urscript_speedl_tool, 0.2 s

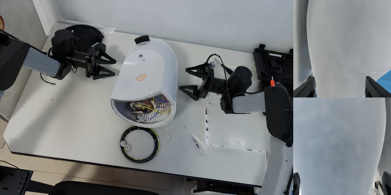R 214 628 409, -98 1 17, -3 98 -20, 93. L -62 638 449, 98 5 -18, 9 -97 24, 57. Camera 720, 9 88 46, 99 -11 0

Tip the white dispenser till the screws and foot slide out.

speedl(in_tool([0.000, 0.000, 0.000, 0.00, 0.00, 0.00]), a=5) # right
rq_move(11) # right
speedl(in_tool([0.029, -0.001, 0.008, -0.05, 0.02, -0.02]), a=5) # left
rq_move(109) # left
